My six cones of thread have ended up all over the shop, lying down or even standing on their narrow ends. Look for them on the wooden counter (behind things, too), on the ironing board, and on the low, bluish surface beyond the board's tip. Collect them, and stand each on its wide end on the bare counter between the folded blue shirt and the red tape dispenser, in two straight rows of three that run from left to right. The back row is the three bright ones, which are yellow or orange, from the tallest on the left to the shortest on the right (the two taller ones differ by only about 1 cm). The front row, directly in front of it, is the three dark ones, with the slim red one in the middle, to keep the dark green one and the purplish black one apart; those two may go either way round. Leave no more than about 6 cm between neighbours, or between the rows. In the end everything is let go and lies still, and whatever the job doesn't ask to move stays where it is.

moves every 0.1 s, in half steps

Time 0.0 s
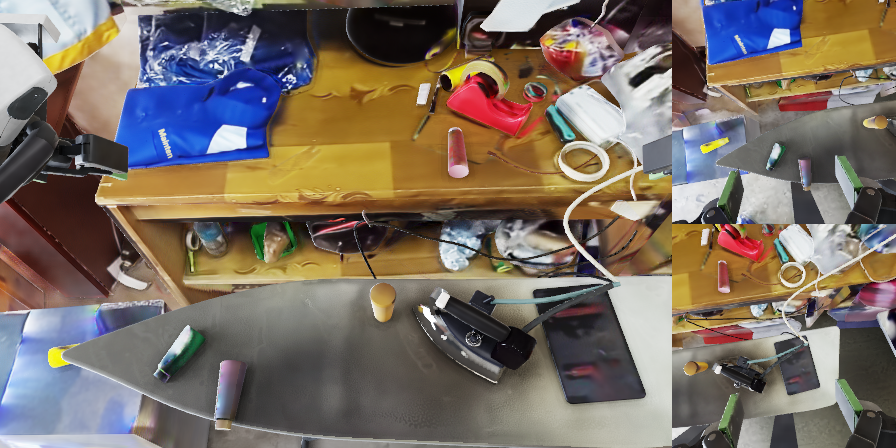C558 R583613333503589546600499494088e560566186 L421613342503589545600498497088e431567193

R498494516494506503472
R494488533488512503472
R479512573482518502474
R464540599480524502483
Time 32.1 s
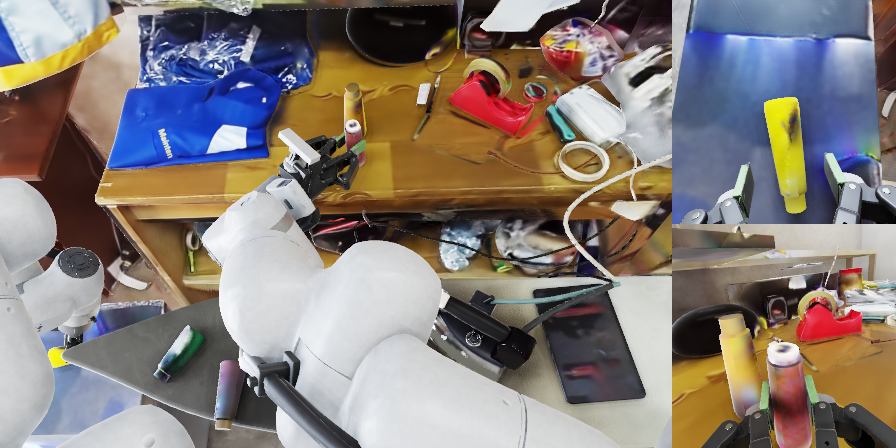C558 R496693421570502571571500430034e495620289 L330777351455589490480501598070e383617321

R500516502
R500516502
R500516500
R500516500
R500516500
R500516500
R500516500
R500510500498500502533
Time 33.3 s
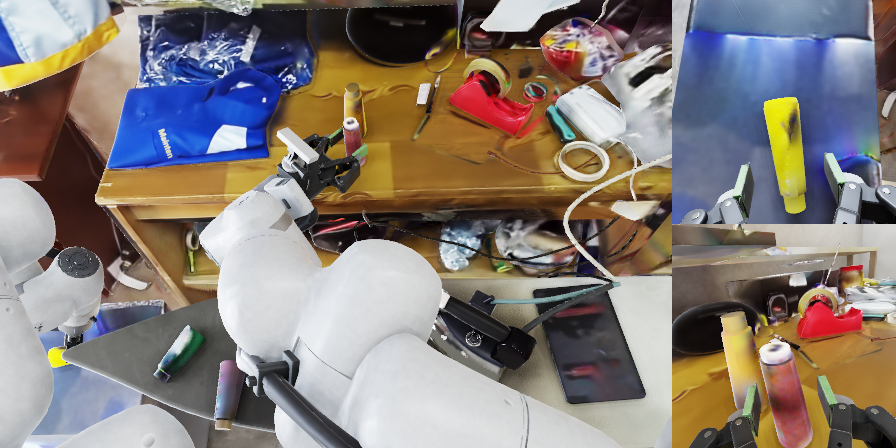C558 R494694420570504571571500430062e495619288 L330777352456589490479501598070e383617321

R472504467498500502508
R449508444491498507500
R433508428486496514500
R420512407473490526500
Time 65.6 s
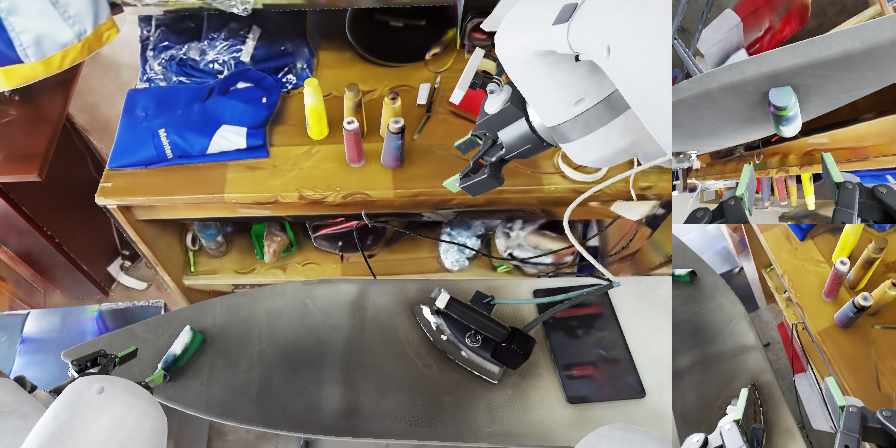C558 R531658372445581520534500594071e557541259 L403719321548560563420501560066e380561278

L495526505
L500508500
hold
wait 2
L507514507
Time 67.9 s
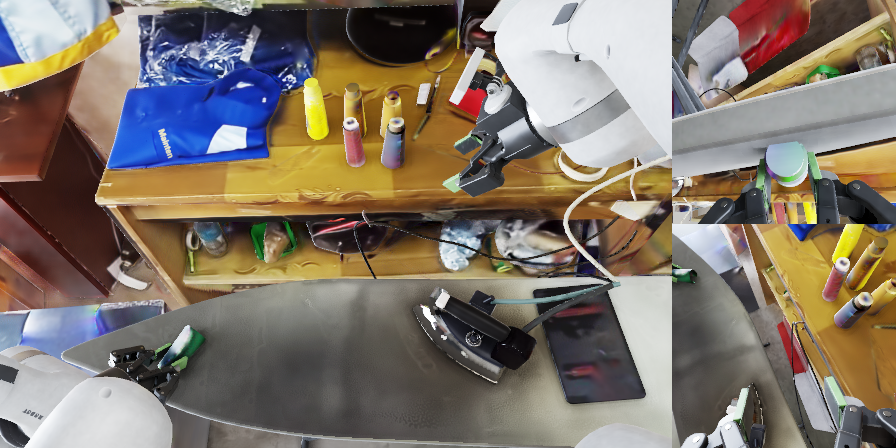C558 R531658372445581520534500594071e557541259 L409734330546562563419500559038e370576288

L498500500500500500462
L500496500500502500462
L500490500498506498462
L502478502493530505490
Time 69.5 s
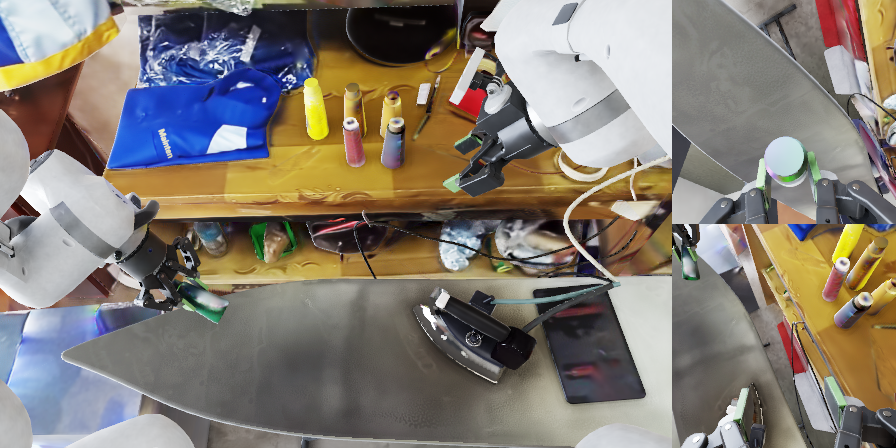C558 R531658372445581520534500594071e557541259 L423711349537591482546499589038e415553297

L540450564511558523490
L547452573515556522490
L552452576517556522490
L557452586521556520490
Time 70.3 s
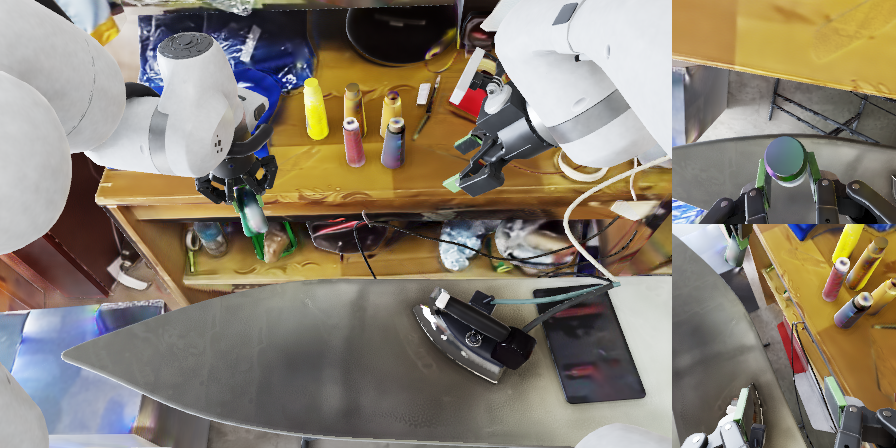C558 R531658372445581520534500594071e557541259 L448691385500600502597500523038e430551296

L573470602535554508490
L571476602536552502490
L570478596538550497490
L559484585539550493490
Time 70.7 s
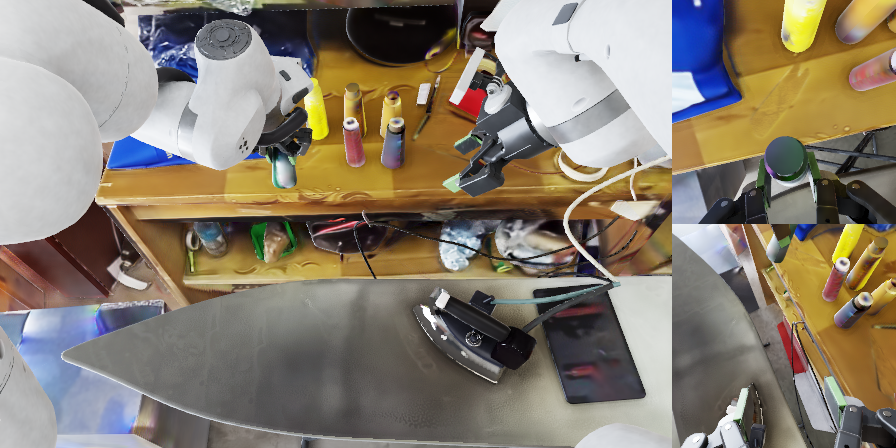C558 R531658372445581520534500594071e557541259 L463686406505596528599500483038e431555302

L556490576539550491490
L544500559538550485490
L537504552538550483490
L526520533536546477490
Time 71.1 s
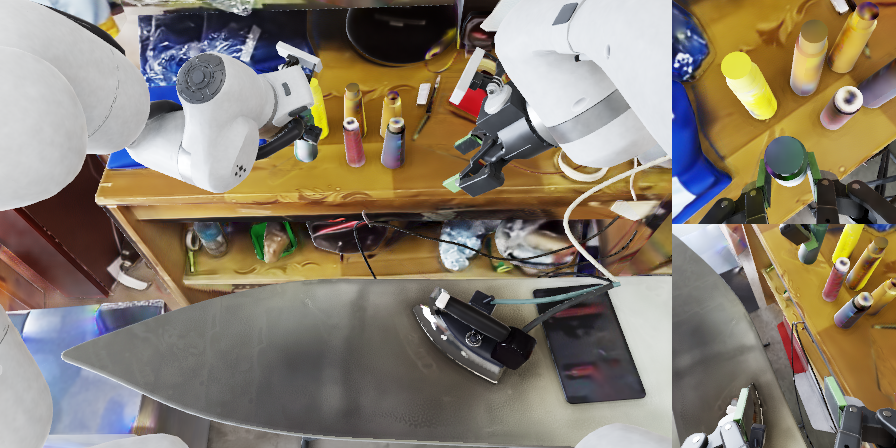C558 R531658372445581520534500594071e557541259 L472687418528583548586501449038e422563311

L523532523531542476490
L514536512518524486490
L505532507505506495490
L514516502
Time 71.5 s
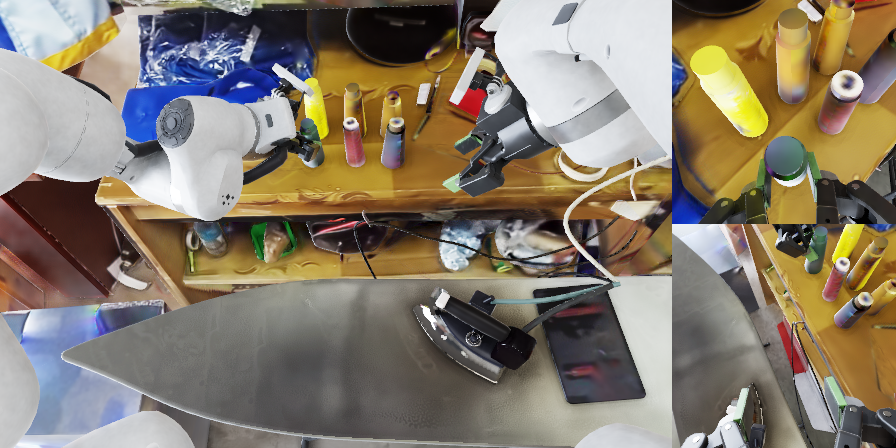C558 R531658372445581520534500594071e557541259 L474694420542575551578500437038e408576319

L511510505
L492516503
L498510500
L506500501
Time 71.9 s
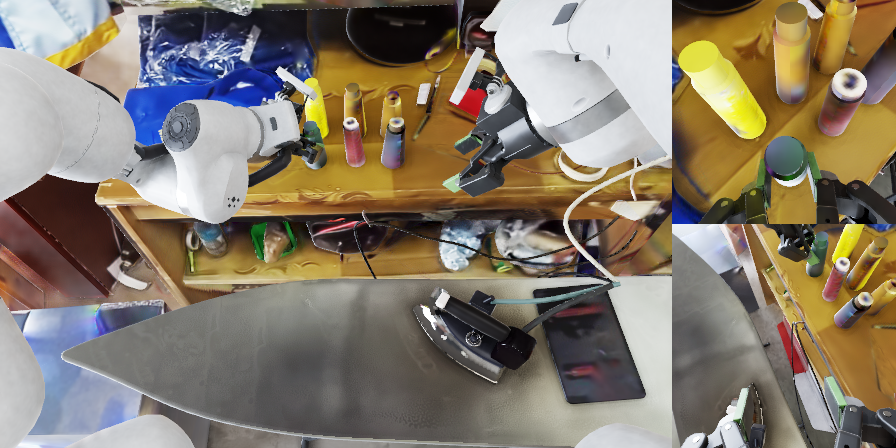C558 R531658372445581520534500594071e557541259 L474697420542575551578500437038e410578321

hold
hold
hold
L500498500500500500533
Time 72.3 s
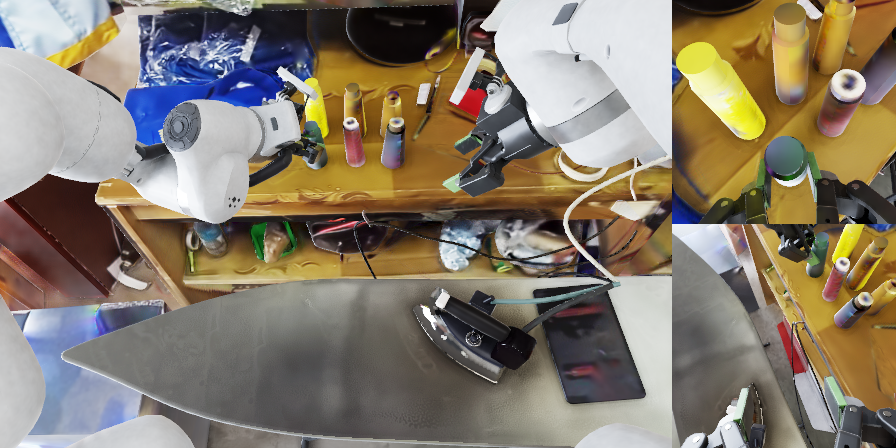C558 R531658372445581520534500594071e557541259 L474697420542575551578500437038e410578321

L500500500500500500533
L498500498500500500533
L495500495500500500525
L488496485500500500517
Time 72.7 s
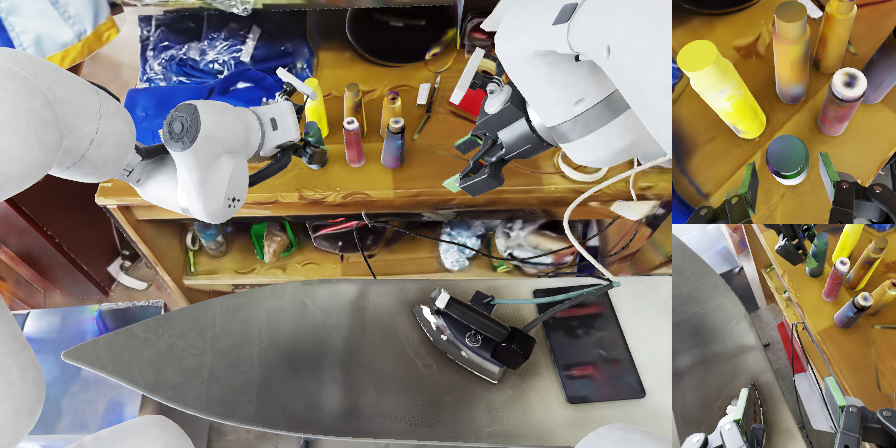C558 R531658372445581520534500594071e557541259 L473697420542575551578500437066e410577320

L481492474500500500508
L463484458498496502500
L453480447495494505500
L429476446489488507500
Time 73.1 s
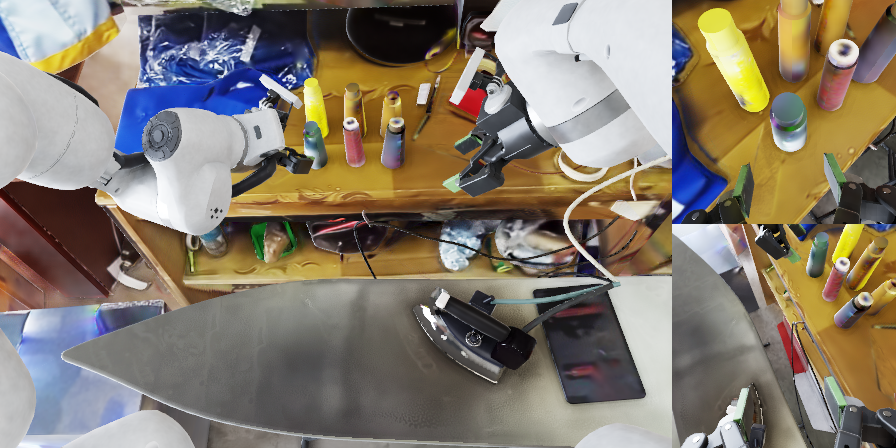C558 R531658372445581520534500594071e557541259 L465694412538577551580500440070e408571315

L411476451485482510500
L425482463489484507500
L456490469494490503500
L490500485
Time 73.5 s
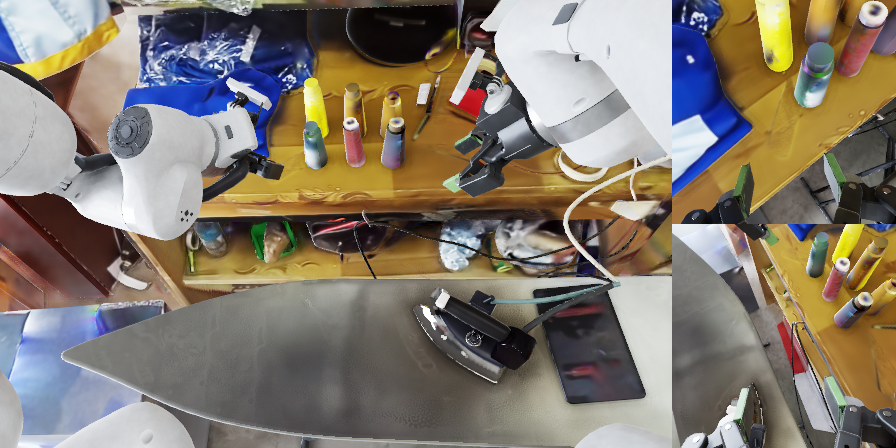C558 R531658372445581520534500594071e557541259 L452691406530582549586500448070e407562306

L495500495
L504496500
L502498498
hold
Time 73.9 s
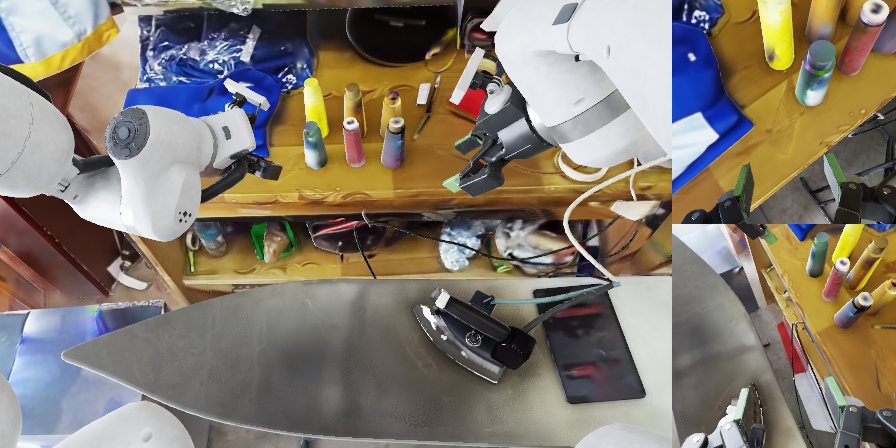C558 R531658372445581520534500594071e557541259 L452691405530582549586500449070e407562306

hold
hold
hold
hold
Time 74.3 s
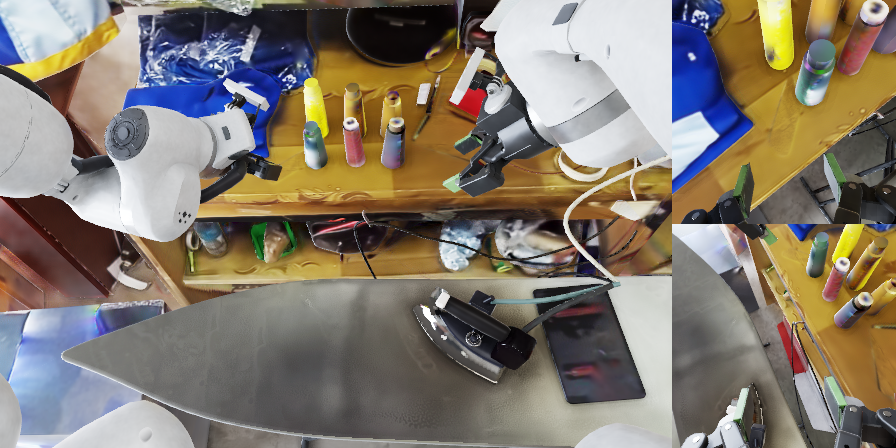C558 R531658372445581520534500594071e557541259 L451691405530582549586500449070e406562306

hold
hold
hold
hold
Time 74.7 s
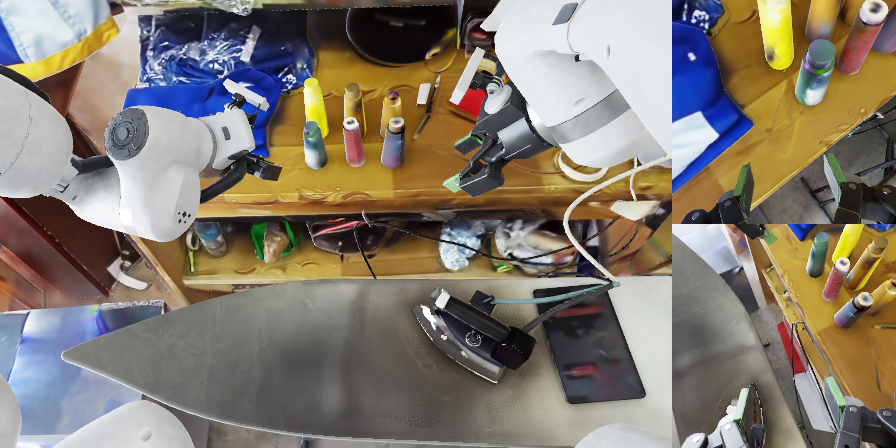C558 R531658372445581520534500594071e557541259 L451691405530582549586500449070e406562306

hold
hold
hold
hold
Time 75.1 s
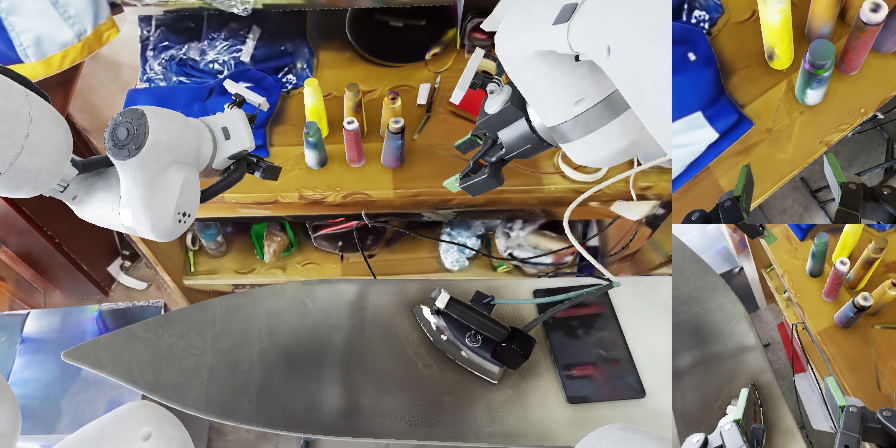C558 R531658372445581520534500594071e557541259 L451691405530582549586500449070e406562306

hold
hold
hold
hold
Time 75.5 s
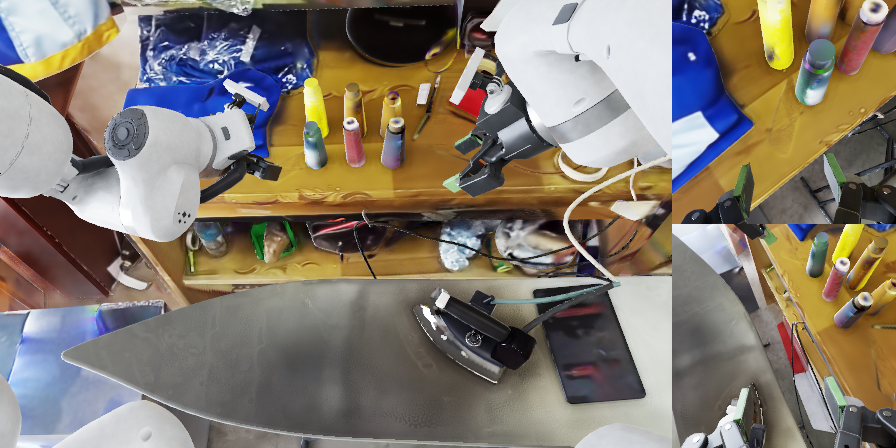C558 R531658372445581520534500594071e557541259 L451691405530582549586500449070e406562306

done
